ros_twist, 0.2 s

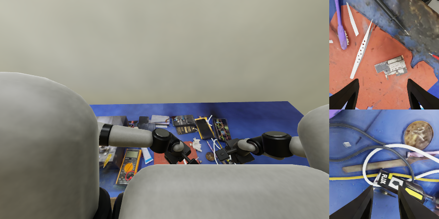R 270 -260 102, -1 0 -100, 97 26 -1, 30. L 256 -3 99, -12 -13 -98, -64 77 -2, 60. Base. Camera 65 61 659, 69 1 -72, 0 -100 -1

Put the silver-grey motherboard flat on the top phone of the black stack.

right_twist: {linear: {x: 0.000, y: 0.000, z: 0.000}, angular: {x: 0.00, y: 0.00, z: 0.00}}
right_gripper: {position: 0.030}
left_twist: {linear: {x: 0.006, y: 0.009, z: 0.006}, angular: {x: 0.06, y: -0.08, z: -0.70}}
left_gripper: {position: 0.060}
cmd_vel: {linear: {x: 0.000, y: 0.000}, angular: {z: 0.00}}
